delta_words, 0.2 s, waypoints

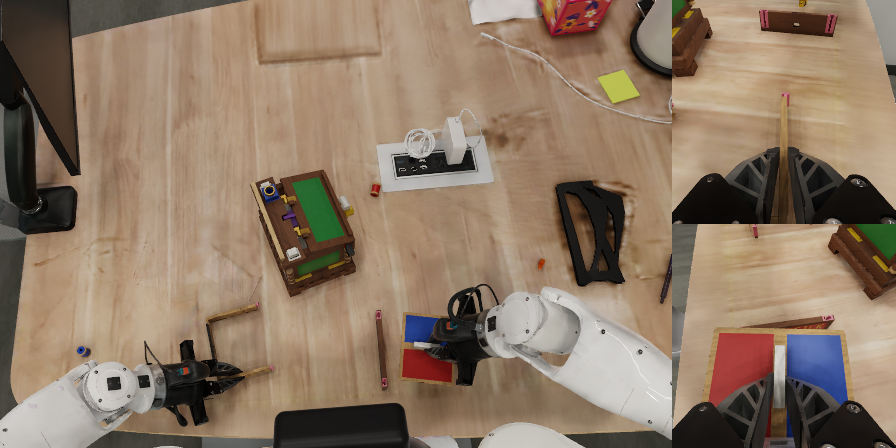R 161 1060 232, -50 86 6, 11 0 99, 8. L -200 1145 196, 75 63 21, 27 0 -96, 6. Camera 1169, -1 91 40, 100 1 0

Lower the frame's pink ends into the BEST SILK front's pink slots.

R left 14 down 5 away 2 tipaway 0 close 8 L right 1 up 16 away 3 tipaway 0 close 6
